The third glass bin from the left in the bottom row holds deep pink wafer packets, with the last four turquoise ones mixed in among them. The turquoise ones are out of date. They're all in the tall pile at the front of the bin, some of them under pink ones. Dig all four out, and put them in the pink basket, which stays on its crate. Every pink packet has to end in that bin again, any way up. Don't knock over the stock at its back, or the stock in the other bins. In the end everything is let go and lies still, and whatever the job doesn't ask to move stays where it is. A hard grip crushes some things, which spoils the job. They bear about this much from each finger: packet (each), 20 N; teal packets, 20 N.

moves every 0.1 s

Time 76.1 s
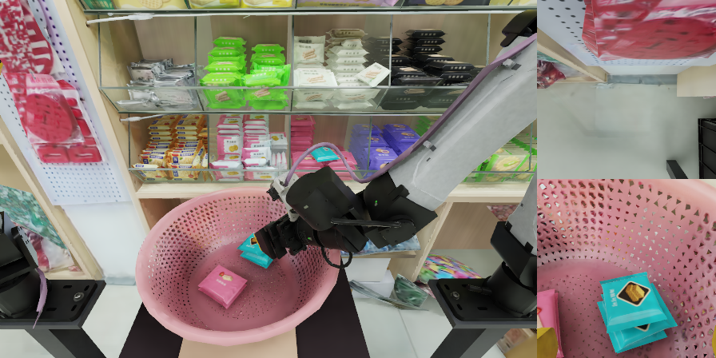C534 R507592346448552568578496563075 L358528380500589547600500499094

R565469549507522508500
R563468548508521508500
R563469548508520508500
R558471545508518507500
R553474543508517506500
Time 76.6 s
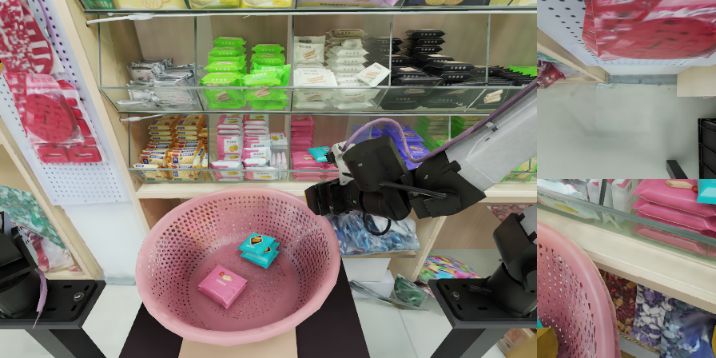C534 R534585365467544583592498538075 L358528380500589547600500499094

R537478539506514504500
R525481536505512504500
R509485531504509503500
R498486528503508503500
R489486525503506503500
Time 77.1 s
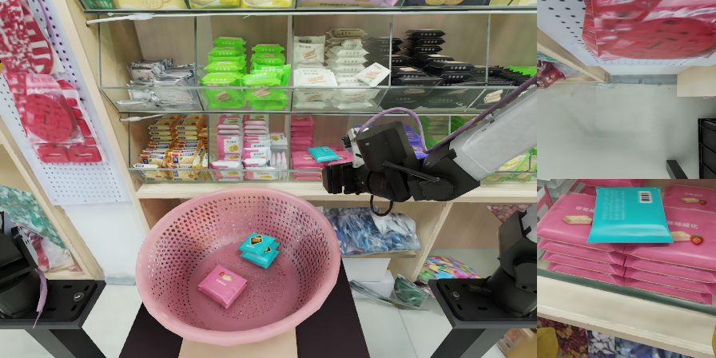C534 R545583378481542589597496522075 L358528380500589547600500499094

R489484523504506504500
R492485519504505505500
R495486516504505504500
R496485512504505504500
R495485509504504504500
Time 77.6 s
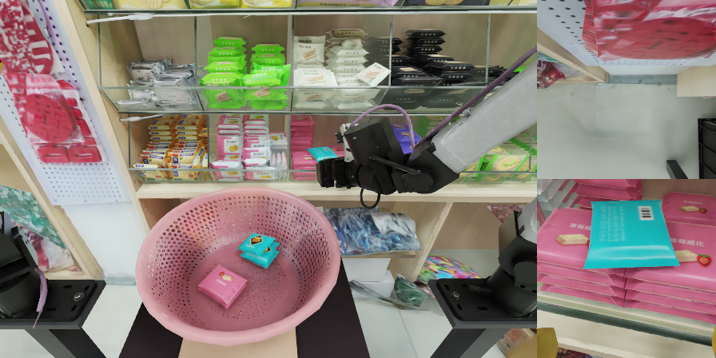C534 R543583383484541590598496519075 L358528380500589547600500499094

R496485507504503504500
R497486506503503504500
R497486506503503504500
R497486506503503504500
R498488505503503504500
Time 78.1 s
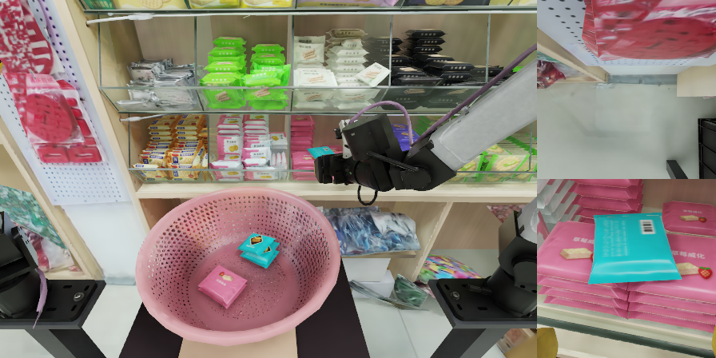C534 R542581384485540591598498517075 L358528380500589547600500499094

R499493503502502502500
R500496501
R499497501
R499497500
R499498500
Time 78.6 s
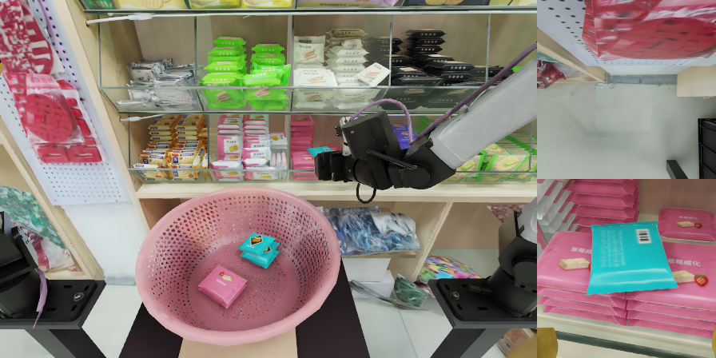C534 R542580385486538591599498516075 L358528380500589547600500499094

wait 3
R497503512
R495506522
R493510528
R492512523499496499500
R491510514499495499500
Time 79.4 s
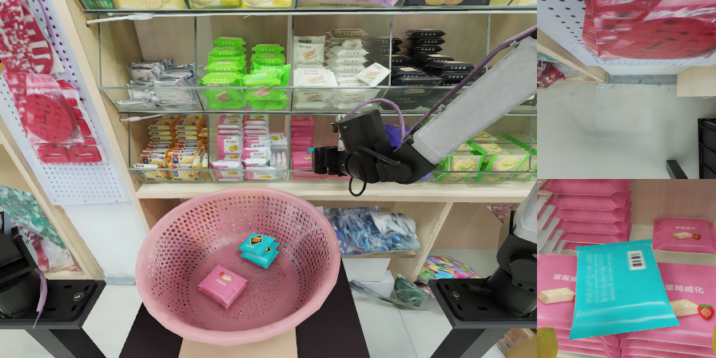C534 R542581393489537592599500512075 L358528380500589547600500499094

R491508511499495499500
R491508510499495498500
R493509510499495498500
R495510509498496498500
R494510508498496498500
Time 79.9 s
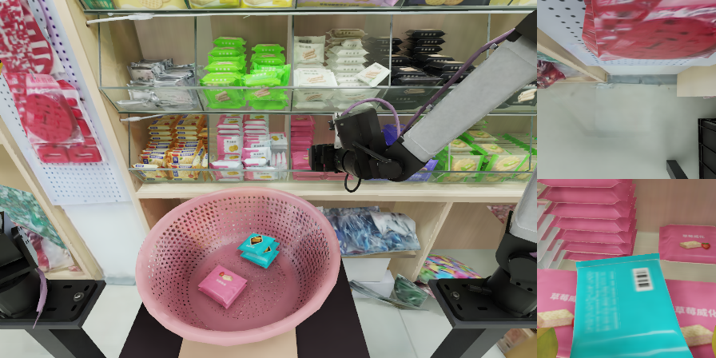C534 R541582398487537592599502513075 L358528380500589547600500499094

R494510508498496497500
R494510507499496497500
R496510505498496497500
R496510502498496497500
R496508501498496497500
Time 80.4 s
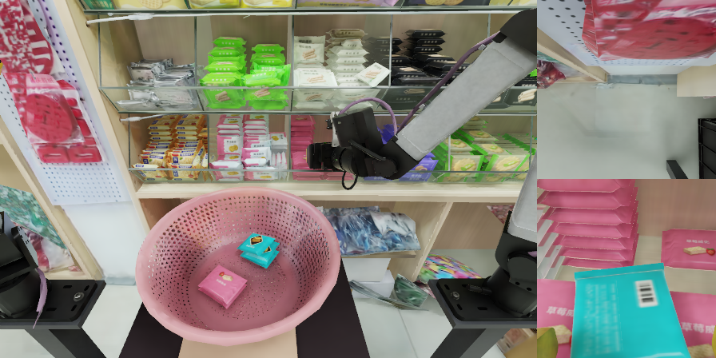C534 R540582400487536592599502513075 L358528380500589547600500499094

R496509500498496497500
R497509499498496497500
R498510499498497497500
R498508499498497498500
R499506499
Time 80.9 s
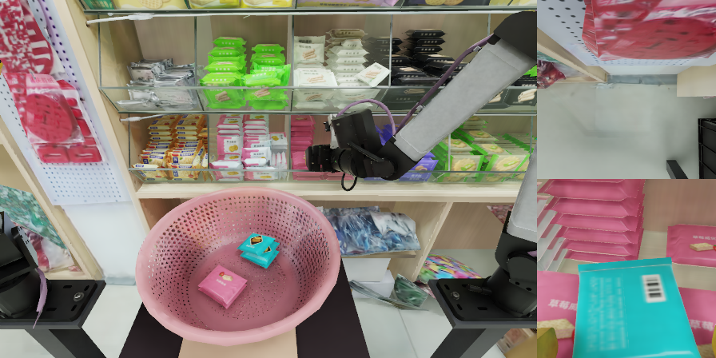C534 R539584400485538591599500516075 L358528380500589547600500499094

R499503499
hold
hold
hold
hold
R501501499
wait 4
R501501499500501499495
R501501499500501499495
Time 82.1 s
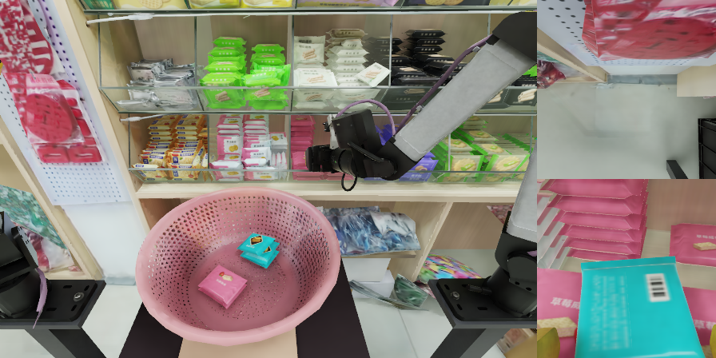C534 R539584400484538591599500517072 L358528380500589547600500499094

R502501500500501499495
R503501500500501499495
R503501500500501499495
R502501500500501499495
R502501500500501499495
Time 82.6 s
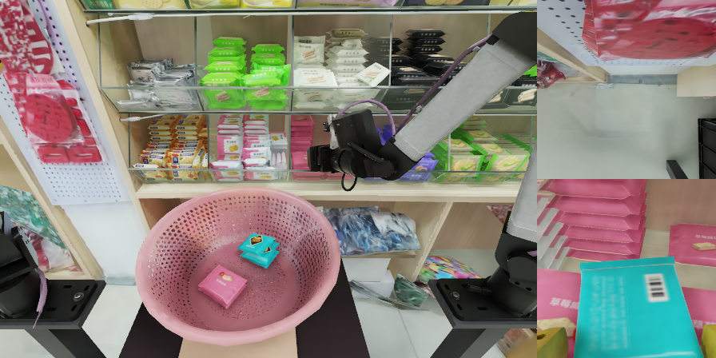C534 R539584400485538591599500516064 L358528380500589547600500499094

R501501500500500500495
R501501500500500500495
R501501499500500500495
R500501499500500500495
hold
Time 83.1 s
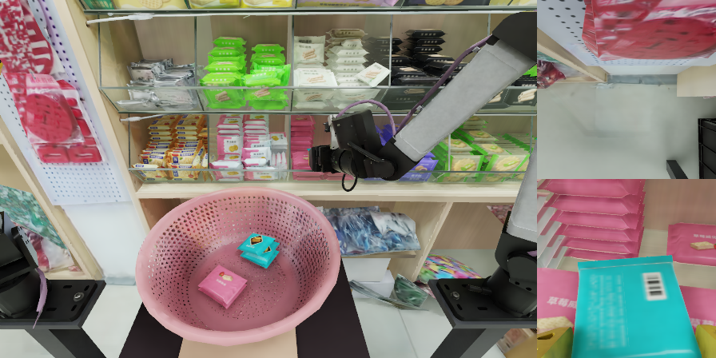C534 R539584400485538591599500516058 L358528380500589547600500499094

hold
hold
R501493496500500500508
R502486491
R502487492
R501488493
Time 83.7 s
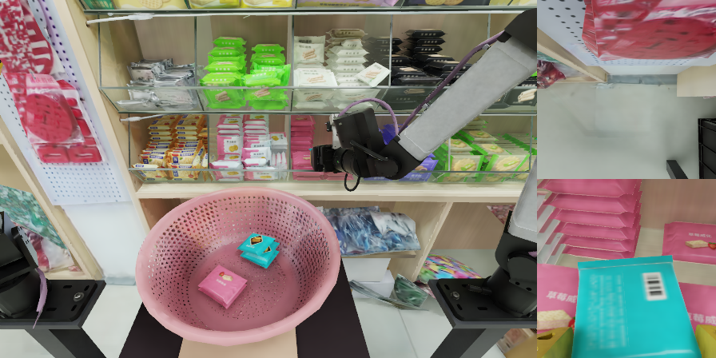C534 R540583399486539591599499516058 L358528380500589547600500499094

R499490497
R499492498
R499491498
R498491498
R498491499
